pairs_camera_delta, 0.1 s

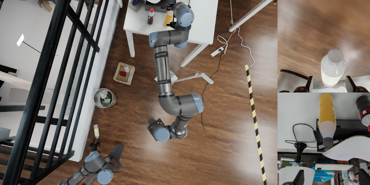R 247 -576 851, 5 -69 72, -100 -7 0, 88. L -561 621 1707, 2 -72 70, -95 21 24, 58. Camera 1837, 0 -10 -99

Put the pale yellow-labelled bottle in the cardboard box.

L: position x=+0 y=+1 z=+13 rotation rx=+0.0 ry=-0.1 rz=+0.0 grip=+1
